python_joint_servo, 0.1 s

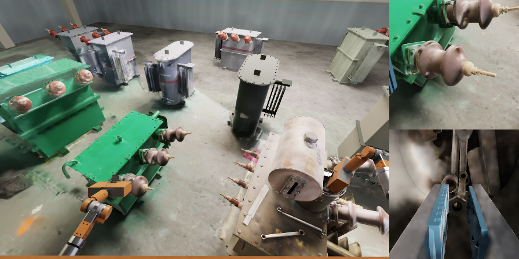R joints 140 -50 -102 -29 36 83 -75, 496 -682 157, 2 2 -100, 73 -69 0, 12. L joints -80 -87 103 -100 14 45 -20, 522 387 163, 73 0 -69, 1 -100 0, 88. Torso joints 490. Base. Camera 59 1 969, 73 0 -68, 0 -100 0
right.servo_j([2.439, -0.878, -1.786, -0.512, 0.634, 1.450, -1.317])
right.gripper.move(0.012)
left.servo_j([-1.404, -1.523, 1.803, -1.749, 0.240, 0.793, -0.350])
left.gripper.move(0.088)
torso.move(0.490)
base.move(0.000, 0.000, 0.000)

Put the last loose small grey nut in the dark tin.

right.servo_j([2.450, -0.892, -1.796, -0.475, 0.622, 1.425, -1.319])
right.gripper.move(0.000)
